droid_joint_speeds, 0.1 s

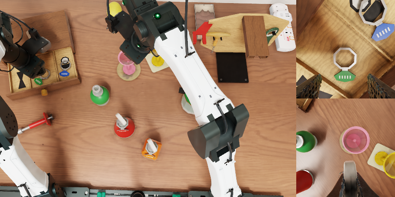R joints 31 126 134 -77 -9 -22, 414 27 219, 22 32 -92, 81 -59 -1, 11. L joints 17 121 96 -59 9 50, 416 363 76, 15 -10 -98, -54 -84 0, 54. Camera 47 -26 869, 32 1 -95, 3 -100 0

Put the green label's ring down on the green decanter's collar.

[0.00, 0.00, 0.00, 0.00, 0.00, 0.00, 1.00, 0.00, -0.01, 0.01, 0.00, -0.01, 0.00, 0.43]
